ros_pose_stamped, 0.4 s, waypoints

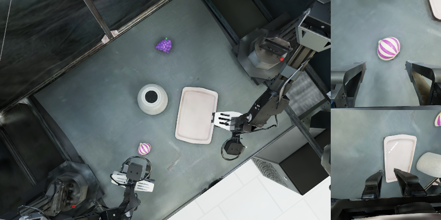R -113 -156 77, 15 22 -96, 68 69 26, 29. L -66 192 51, 43 -49 -76, -75 -66 0, 61. Camera -18 26 1007, 6 -4 -100, -57 -82 0
right_pose: {position: {x: -0.1125, y: -0.1559, z: 0.0774}, orientation: {x: 0.372, y: 0.918, z: 0.133, w: 0.026}}
right_gripper: {position: 0.0288}
left_pose: {position: {x: -0.0659, y: 0.1924, z: 0.0513}, orientation: {x: 0.854, y: -0.387, z: 0.317, w: 0.141}}
left_gripper: {position: 0.0606}

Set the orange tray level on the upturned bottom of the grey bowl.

right_pose: {position: {x: -0.0849, y: -0.1597, z: 0.0287}, orientation: {x: 0.379, y: 0.917, z: 0.120, w: 0.047}}
right_gripper: {position: 0.0281}
left_pose: {position: {x: -0.0700, y: 0.1942, z: 0.0458}, orientation: {x: 0.850, y: -0.401, z: 0.313, w: 0.136}}
